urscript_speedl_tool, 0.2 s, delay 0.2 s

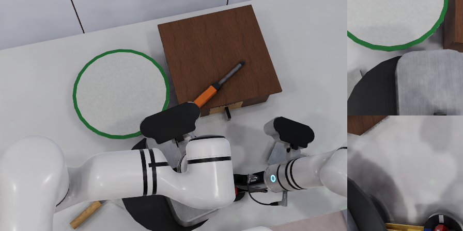R 141 984 169, -44 90 3, 89 44 -11, 29. L 22 865 185, -8 98 19, 92 -1 39, 12. Camera 1024, 0 94 33, 100 0 0

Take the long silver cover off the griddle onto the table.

speedl(in_tool([0.029, 0.031, -0.089, -0.03, 0.10, -0.25]), a=5) # right
rq_move(130) # right
speedl(in_tool([0.029, -0.013, -0.088, 0.00, 0.00, 0.00]), a=5) # left
rq_move(255) # left
